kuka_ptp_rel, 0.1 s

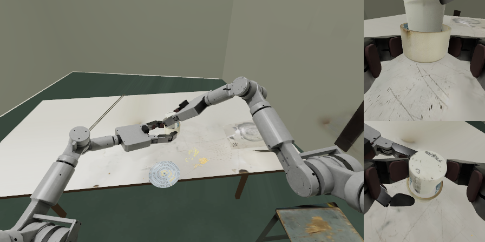R joints -35 98 81 -52 34 69 -45, 806 71 98, 47 60 -65, 80 -60 3, 46. L joints -117 -94 97 -74 -61 54 62, 795 71 24, 55 -79 -26, -82 -57 -1, 78. Torso joints 169. Base. Camera 59 2 660, 79 0 -62, 0 -100 -1

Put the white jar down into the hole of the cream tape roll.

R: PTP_REL {A1 -0.10, A2 -0.09, A3 -0.14, A4 0.14, A5 0.09, A6 -0.27, A7 0.02}
R: GRIP(30.2)
L: GRIP(63.0)
